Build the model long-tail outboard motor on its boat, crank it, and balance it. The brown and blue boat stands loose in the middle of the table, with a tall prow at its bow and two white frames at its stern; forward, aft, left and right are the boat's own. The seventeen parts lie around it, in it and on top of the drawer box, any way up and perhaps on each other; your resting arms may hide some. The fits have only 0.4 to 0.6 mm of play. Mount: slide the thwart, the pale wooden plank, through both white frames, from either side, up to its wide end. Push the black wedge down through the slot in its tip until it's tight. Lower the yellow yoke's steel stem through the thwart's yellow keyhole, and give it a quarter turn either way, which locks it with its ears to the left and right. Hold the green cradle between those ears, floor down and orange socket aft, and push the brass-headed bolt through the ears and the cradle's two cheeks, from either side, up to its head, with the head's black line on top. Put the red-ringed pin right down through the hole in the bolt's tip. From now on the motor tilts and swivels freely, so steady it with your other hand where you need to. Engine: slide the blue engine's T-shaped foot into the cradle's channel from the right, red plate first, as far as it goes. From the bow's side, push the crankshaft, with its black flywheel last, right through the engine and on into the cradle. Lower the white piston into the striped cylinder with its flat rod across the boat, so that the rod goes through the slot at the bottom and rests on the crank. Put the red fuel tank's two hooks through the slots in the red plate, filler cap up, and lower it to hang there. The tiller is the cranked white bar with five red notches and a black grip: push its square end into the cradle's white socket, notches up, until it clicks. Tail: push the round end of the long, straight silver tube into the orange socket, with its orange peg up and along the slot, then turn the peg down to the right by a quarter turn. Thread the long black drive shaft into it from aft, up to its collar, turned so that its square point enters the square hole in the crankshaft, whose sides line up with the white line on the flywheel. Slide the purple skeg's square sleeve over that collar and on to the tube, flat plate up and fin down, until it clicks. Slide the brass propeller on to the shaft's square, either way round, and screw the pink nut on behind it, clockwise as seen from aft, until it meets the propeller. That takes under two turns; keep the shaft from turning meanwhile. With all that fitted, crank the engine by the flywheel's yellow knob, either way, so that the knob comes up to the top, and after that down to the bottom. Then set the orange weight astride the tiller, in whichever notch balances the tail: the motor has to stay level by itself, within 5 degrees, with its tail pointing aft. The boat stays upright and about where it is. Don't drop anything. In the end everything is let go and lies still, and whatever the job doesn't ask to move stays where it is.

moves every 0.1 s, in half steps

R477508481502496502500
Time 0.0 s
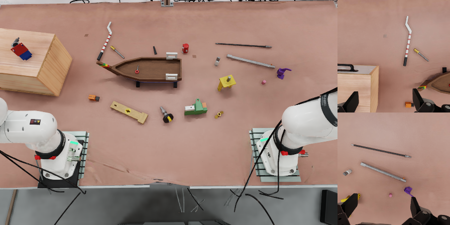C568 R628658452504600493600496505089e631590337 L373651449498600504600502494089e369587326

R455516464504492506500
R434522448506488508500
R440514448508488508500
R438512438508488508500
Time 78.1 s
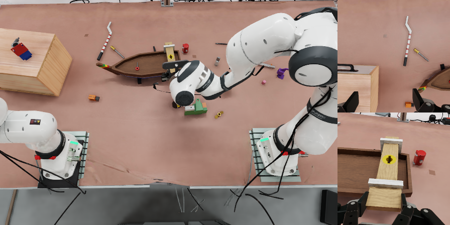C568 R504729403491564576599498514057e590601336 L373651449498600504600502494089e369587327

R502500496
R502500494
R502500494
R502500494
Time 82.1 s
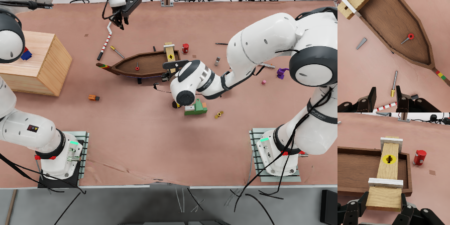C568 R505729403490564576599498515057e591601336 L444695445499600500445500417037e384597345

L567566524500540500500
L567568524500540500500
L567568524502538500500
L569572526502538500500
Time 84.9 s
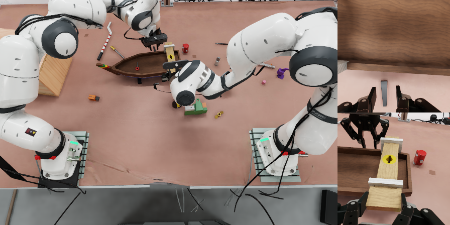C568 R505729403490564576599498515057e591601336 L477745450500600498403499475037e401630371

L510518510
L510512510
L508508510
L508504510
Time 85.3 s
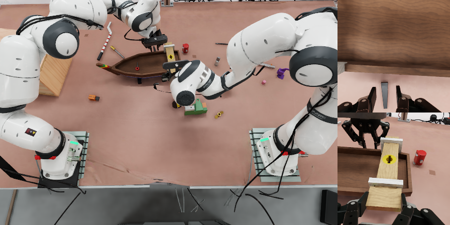C568 R505729403490564576599498515057e591601336 L477746450500600498403499475037e401631371

L508504510
L508504510
L508504508
L506504504
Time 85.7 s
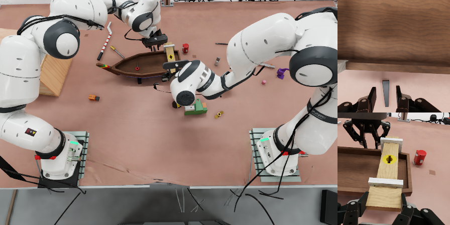C568 R505729403490564576599498515057e591601336 L477746451500600500403500477037e401631371

L504502502
hold
hold
hold
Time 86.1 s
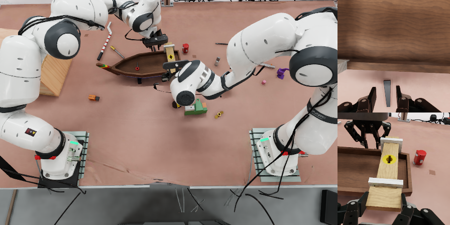C568 R505729403490564576599498515057e591601336 L478747452500600500403500477037e402632372

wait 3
L498508496498498500500
L500518492498496500500
L500524492
L500530492
L502530496
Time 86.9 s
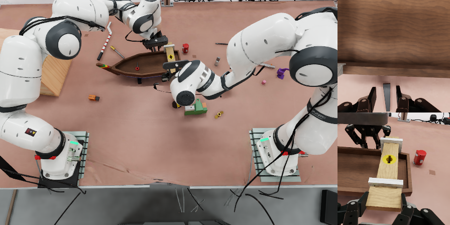C568 R505729403490564576599498515057e591601336 L478749451500600499403500477037e402633372

L500528498
L500520500
L500516502
L500516502
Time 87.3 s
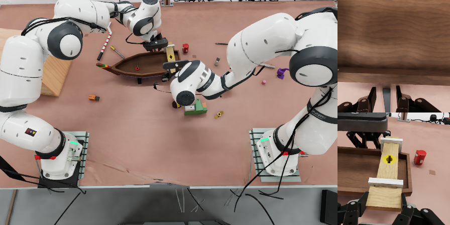C568 R505729403490564576599498515057e591601336 L478753450501600498403500477037e402635373

L500514504
L500516504502494502500
L500518504502494502500
L500514504502494502500
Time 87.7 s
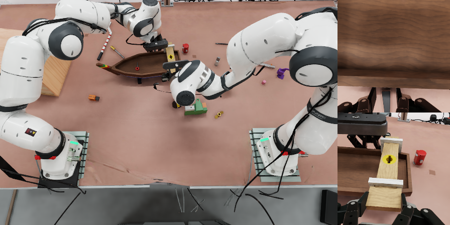C568 R505729403490564576599498515057e591601336 L478755450501600498403500477037e402636373

L500510504502494500500
L500506504504494500500
L500504504504494502500
L498502504502494502500
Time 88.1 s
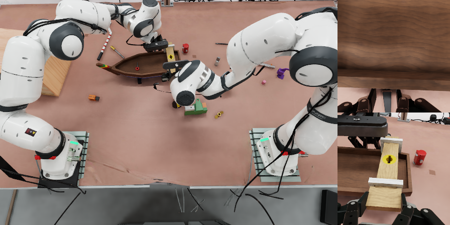C568 R505729403490564576599498515057e591601336 L479755450501600499403501477037e402636373

L496502502
L496502502
L496502502
hold
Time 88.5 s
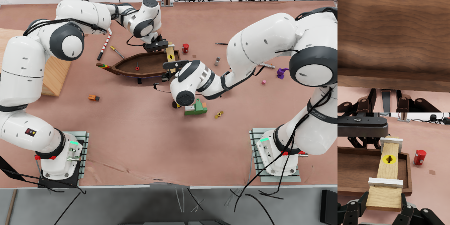C568 R505729403490564576599498515057e591601336 L478756451500600499403500475037e403636373

hold
hold
hold
hold
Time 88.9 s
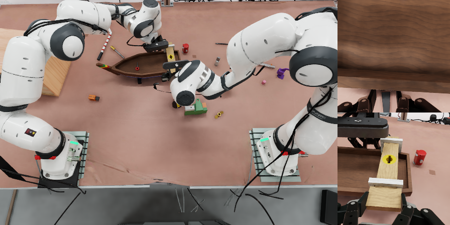C568 R505729403490564576599498514057e591601336 L478756451500600499403500475037e403636373

L500498500500500500463
L500498500500502500463
L500500500500502500466
L500500498500502500481
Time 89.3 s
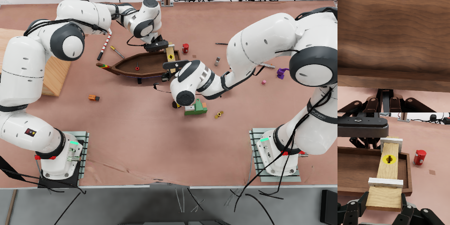C568 R505729403490564576599498514057e591601336 L478756451500600499403500475014e403636373

L500500498500502500486
L500500498500502500486
L500500500500500500486
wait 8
L500490500
L500480500
L500462500
L498446498
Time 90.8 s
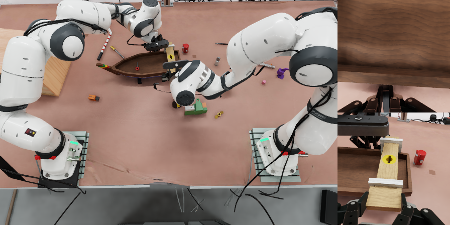C568 R505729403490564576599498514057e591601336 L478755451500600500403500475014e403636373

L496424492
L495410484
L493404472
L489406460
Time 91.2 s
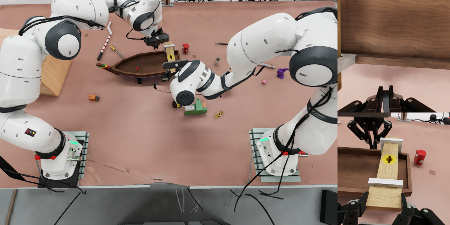C568 R505729403490564576599498514057e591601336 L479743453500600503403501475014e402631371

L486414449494500500490
L482420441492500500490
L480422435490498500490
L480422433490498500490
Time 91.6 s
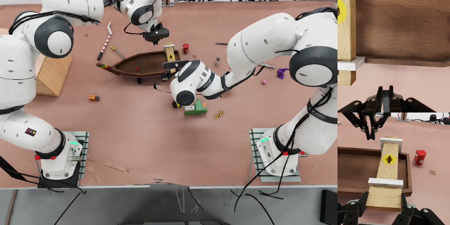C568 R505729403490564576599498514057e591601336 L479732450500600503403500476014e400623367

L480420435492498498490
L480418435492498498490
L478412431492496498490
L477404427492494496490
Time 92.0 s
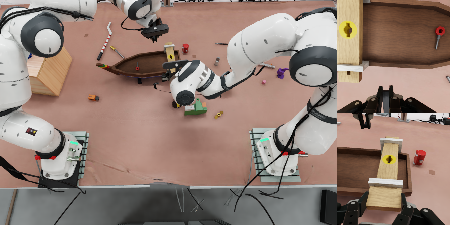C568 R505729403490564576599498514057e591601336 L479722446500600503403501476014e397617363

L477390419492488492490
L475378413494484486490
L471364405495476480490
L467356401497470474490
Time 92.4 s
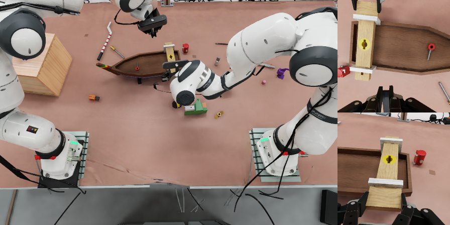C568 R505729403490564576599498514057e591601336 L479702438510600501405509469014e391604353

L466358399497466470490
L464366399497462468490
L463382403495460466490
L467394409495458464490
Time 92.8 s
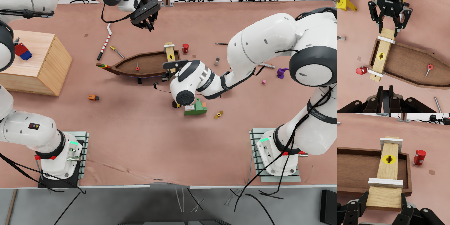C568 R505729403490564576599498514057e591601336 L478680427528596502416526452014e384592335

L469414417493460464490
L473430425493462464490
L476448435493464464490
L480460445491464464490
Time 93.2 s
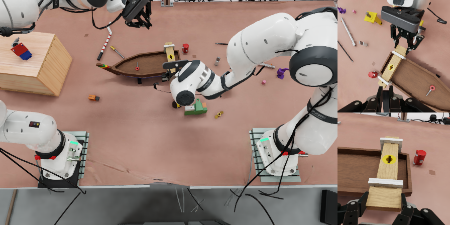C568 R505729403490564576599498514057e591601336 L477668418544589504432537437014e381587318

L482474453489464462490
L483484461487466462490
L489496470485468459490
L493504474483468459490
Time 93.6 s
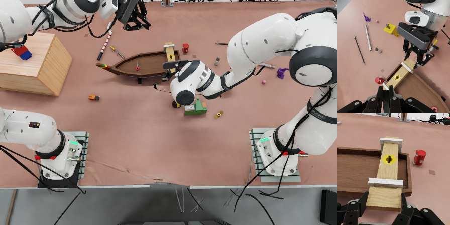C568 R505729403490564576599498514057e591601336 L477664414563577507455544422014e379585308

L501514480481470459490
L504520486481472459490
L508530494479474459490
L512536502477474459490
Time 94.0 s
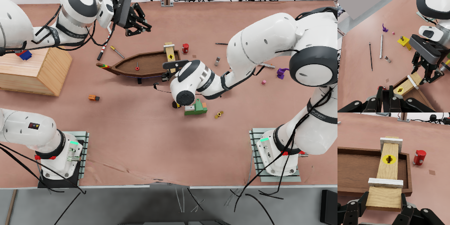C568 R505729403490564576599498514057e591601336 L479666413577563510477543413014e378585307

L518548513475476457490
L525558525473478457490
L533570539471480457490
L538574547470482455490
